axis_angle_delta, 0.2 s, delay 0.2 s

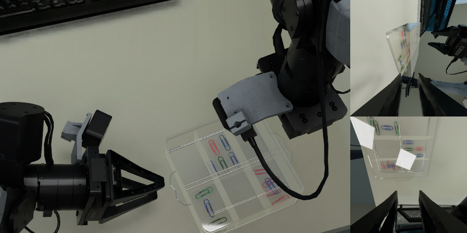R 331 -143 103, 6 1 -100, 91 41 6, 44. L 249 34 58, 13 -94 -31, 8 -31 95, 33. Camera 2 -7 707, 48 1 -88, 2 -100 -1

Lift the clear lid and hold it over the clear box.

right position: -0.8 -1.4 -2.9; rotation: -0.19 0.98 0.05 2.5; gripper: 4.4
left position: 0.1 -0.9 -0.7; rotation: -0.14 0.98 0.14 3.0
